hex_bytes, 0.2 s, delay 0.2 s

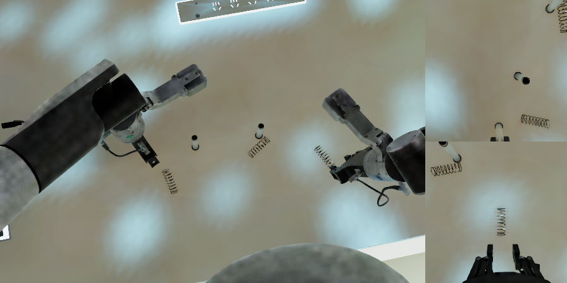R 257 1019 307, -20 94 28, 81 0 59, 30. L -135 1014 338, 7 100 5, 60 0 -80, 11. Camera 1079, 0 94 33, 100 0 0

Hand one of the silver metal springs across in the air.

8007FB7FC8008008008F07FF8078317FE80B7F9FFF
